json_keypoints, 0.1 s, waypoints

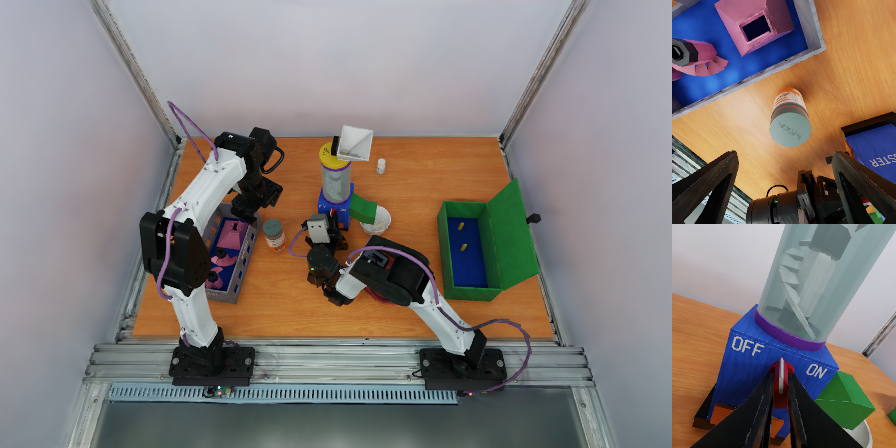R 366 14 107, 98 -18 0, -17 -91 38, 9. L 339 195 172, 0 0 -100, 84 -54 0, 74. Camera -160 -12 966, 51 2 -86, 1 -100 -1
{"right": {"points": [247.8, 35.4, 106.0, 368.3, 27.5, 101.0, 363.5, 0.9, 112.1]}, "left": {"points": [338.4, 194.7, 292.1, 378.4, 169.5, 172.3, 299.4, 220.1, 172.0]}}

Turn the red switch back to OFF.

{"right": {"points": [247.4, 36.5, 106.9, 367.3, 25.0, 97.2, 363.7, 5.8, 117.8]}, "left": {"points": [338.7, 195.1, 292.2, 378.6, 169.1, 172.2, 298.8, 220.7, 172.1]}}
